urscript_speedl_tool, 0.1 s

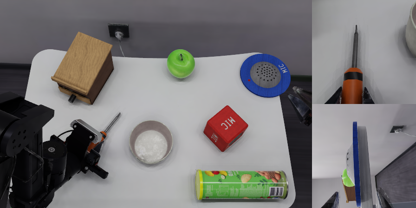R 410 861 449, -70 7 71, 4 100 -6, 39. L -139 852 300, 47 54 70, 82 1 -57, 20. Camera 865, 2 90 43, 100 -2 0

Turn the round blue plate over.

speedl(in_tool([0.020, 0.028, 0.000, 0.06, -0.02, 0.08]), a=5) # right
rq_move(140) # right
speedl(in_tool([0.000, 0.000, 0.000, 0.00, 0.00, 0.00]), a=5) # left
rq_move(255) # left
